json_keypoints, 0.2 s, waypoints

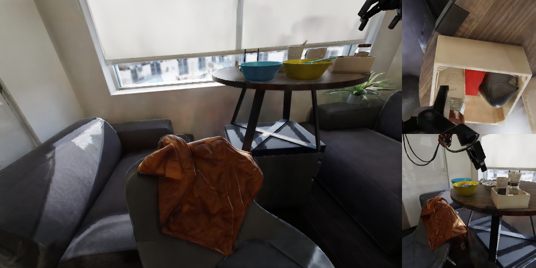R 458 -391 161, 29 -25 -93, 69 72 2, 85. Camera 178 525 147, 77 -42 -48, -51 -86 -6
{"arm": {"points": [423.7, -361.5, 271.7, 421.8, -429.3, 159.7, 494.2, -353.3, 161.7]}}

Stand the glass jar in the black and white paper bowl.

{"arm": {"points": [450.8, -404.0, 270.7, 439.9, -476.4, 162.1, 523.7, -413.2, 162.3]}}
